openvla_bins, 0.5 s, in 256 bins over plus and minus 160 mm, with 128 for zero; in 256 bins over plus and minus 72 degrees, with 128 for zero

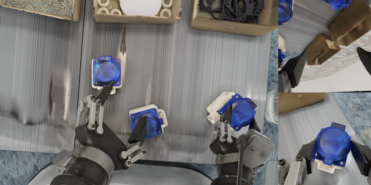R 200 45 611, 31 -61 73, 87 49 3, 53. L -17 14 510, 34 -62 71, -61 -72 -33, 77. Camera 712, 4 3 -100

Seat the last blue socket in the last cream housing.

128 128 130 128 128 128 123 128 128 128 128 128 128 196
